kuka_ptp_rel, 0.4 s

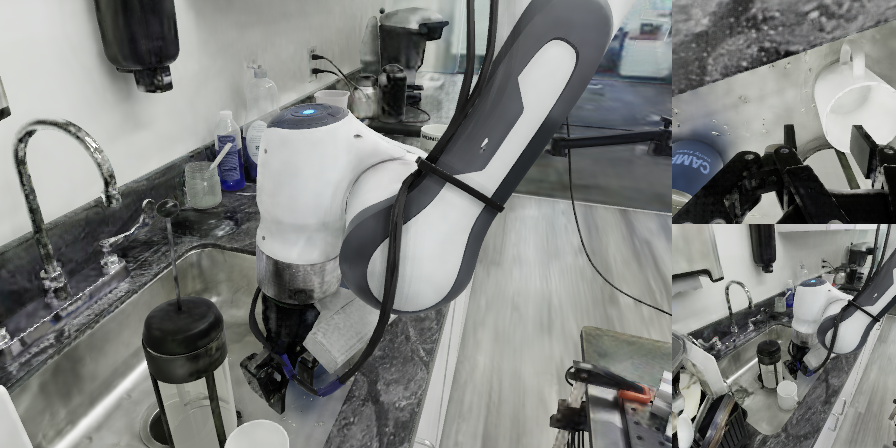R joints 16 21 -2 -129 -6 156 36, 548 139 154, 10 -2 -99, 31 95 1, 45. Camera 339 523 601, 33 -83 -45, -93 -37 0

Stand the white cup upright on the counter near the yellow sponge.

PTP_REL {A1 0.54, A2 1.59, A3 -0.11, A4 1.27, A5 0.00, A6 0.30, A7 0.57}
GRIP(44.8)
